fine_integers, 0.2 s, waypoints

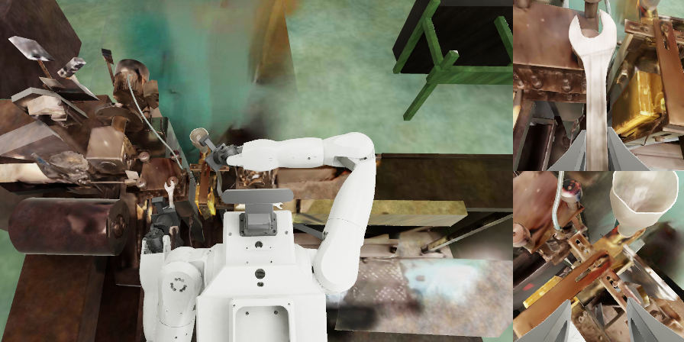R 486 191 298, 40 47 -78, 76 -65 0, 45. L 301 363 204, 81 0 -59, 10 -99 14, 16. Camera -135 2 1397, 46 0 -89, 0 -100 0
48572,19126,29830,-24776,-11459,-8681,4496,30061,36271,20435,27213,2312,13867,1649

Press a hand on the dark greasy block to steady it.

49064,15697,30439,-24726,-11188,-8964,4614,31581,34820,21627,26977,2387,14022,0
